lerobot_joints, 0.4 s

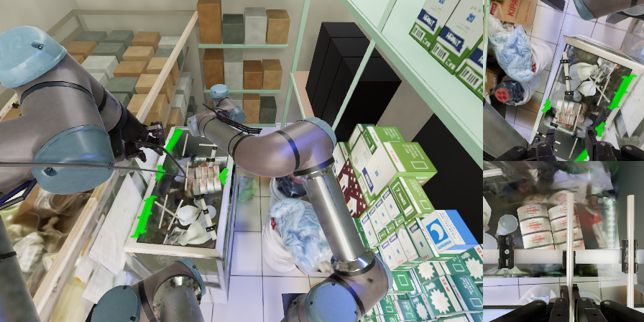R joints -58 -140 -61 -69 90 127, 748 40 46, 0 0 -100, 100 -9 0, 6. L joints -61 -47 -99 -108 73 11, 279 171 483, 37 -13 -92, -24 94 -24, 36. Camera -110 -31 894, 66 -2 -75, -2 -100 1
{"right_j1.pos": -58.5, "right_j2.pos": -139.9, "right_j3.pos": -60.5, "right_j4.pos": -68.9, "right_j5.pos": 90.3, "right_j6.pos": 127.4, "right_grip.pos": 7, "left_j1.pos": -61.3, "left_j2.pos": -46.8, "left_j3.pos": -99.4, "left_j4.pos": -108.2, "left_j5.pos": 72.9, "left_j6.pos": 10.6, "left_grip.pos": 42}

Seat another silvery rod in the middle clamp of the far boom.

{"right_j1.pos": -58.5, "right_j2.pos": -140.3, "right_j3.pos": -60.6, "right_j4.pos": -68.6, "right_j5.pos": 90.3, "right_j6.pos": 127.3, "right_grip.pos": 0, "left_j1.pos": -61.3, "left_j2.pos": -46.8, "left_j3.pos": -99.4, "left_j4.pos": -108.2, "left_j5.pos": 72.9, "left_j6.pos": 10.6, "left_grip.pos": 41}
